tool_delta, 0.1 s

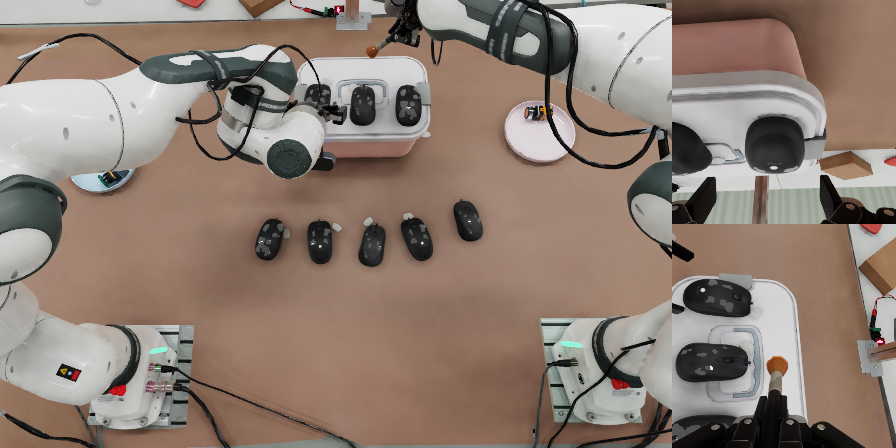R 104 736 680, -37 90 22, 8 -21 97, 14. L -72 840 578, 7 67 74, -100 0 9, 86. Camera 1053, -3 95 32, 100 3 0

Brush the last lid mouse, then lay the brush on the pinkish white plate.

R457483481501508502486 L483504455501496502501
